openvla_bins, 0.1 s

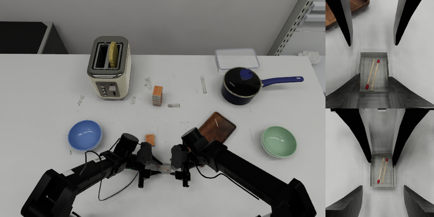R 39 224 874, -57 40 72, 4 -86 51, 51. L -16 234 890, 81 32 50, -2 86 -51, 33. Camera 902, 1 -50 -87

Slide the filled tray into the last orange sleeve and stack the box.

128 128 128 128 128 129 156 128 128 128 128 128 128 93
